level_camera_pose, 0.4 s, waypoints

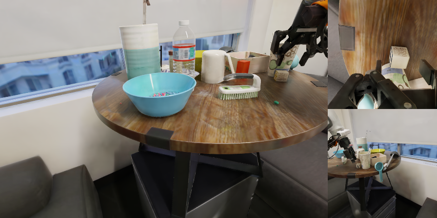R 381 129 503, 7 95 31, -98 0 21, 57. Camera 193, -3 47 88, 100 6 0
R595532376507595531402500521057

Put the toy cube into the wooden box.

R594533378507594533402500522057
